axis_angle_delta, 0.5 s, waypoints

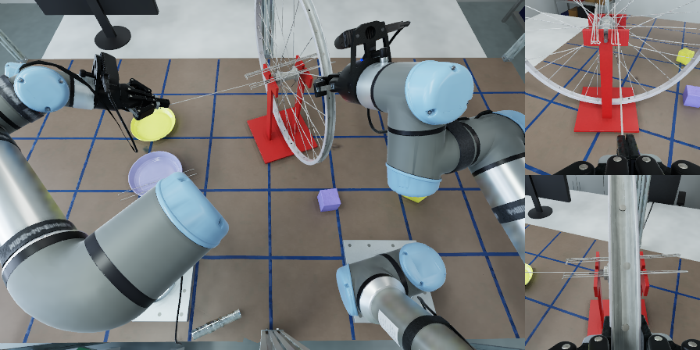R 358 -116 491, 72 26 -64, 35 -94 0, 24. L 402 295 366, 30 -78 -55, -93 -36 0, 4. Camera -114 24 942, 46 0 -89, 0 -100 0

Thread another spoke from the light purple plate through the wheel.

right position: 0.0 0.0 0.0; rotation: -0.09 0.46 0.88 0.1; gripper: 0.0
left position: 1.4 -3.9 -0.1; rotation: -0.91 0.27 -0.30 0.1; gripper: 0.0
